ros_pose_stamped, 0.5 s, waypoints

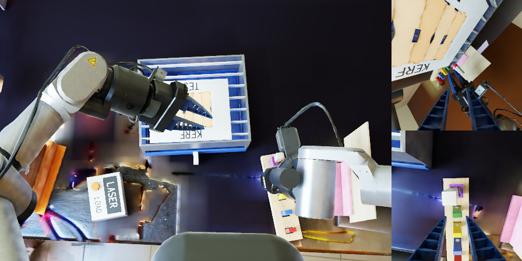R 294 -197 84, 17 3 -99, 19 -98 0, 32. L 403 -9 178, -14 -83 -54, 58 -51 64, 28. Camera 134 2 1142, 25 1 -97, 2 -100 0
right_pose: {position: {x: 0.2936, y: -0.1967, z: 0.0840}, orientation: {x: -0.992, y: -0.096, z: -0.085, w: 0.008}}
right_gripper: {position: 0.0318}
left_pose: {position: {x: 0.4029, y: -0.0089, z: 0.1780}, orientation: {x: 0.846, y: 0.237, z: -0.204, w: 0.433}}
left_gripper: {position: 0.0282}

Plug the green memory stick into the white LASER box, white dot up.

right_pose: {position: {x: 0.3001, y: -0.1975, z: 0.0658}, orientation: {x: -0.992, y: -0.094, z: -0.086, w: 0.008}}
right_gripper: {position: 0.0324}
left_pose: {position: {x: 0.4029, y: -0.0090, z: 0.1781}, orientation: {x: 0.846, y: 0.237, z: -0.204, w: 0.432}}
